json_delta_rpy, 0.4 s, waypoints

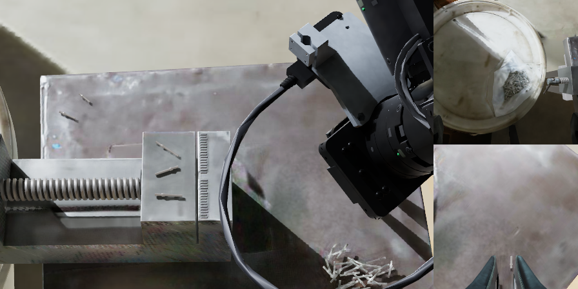R 345 -110 29, 29 27 -92, 67 -74 0, 15. L 273 348 310, 49 -2 -87, -2 -100 1, 98. Camera -2 -1 707, 47 -1 -88, 0 -100 1

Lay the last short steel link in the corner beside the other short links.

{"right": {"position": {"x": 2.3, "y": -4.9, "z": -15.7}, "rotation": {"roll": -1.0, "pitch": -0.7, "yaw": -0.6}, "grip": 0.17}, "left": {"position": {"x": 0.1, "y": 0.0, "z": 0.2}, "rotation": {"roll": 0.0, "pitch": -0.1, "yaw": 0.0}}}
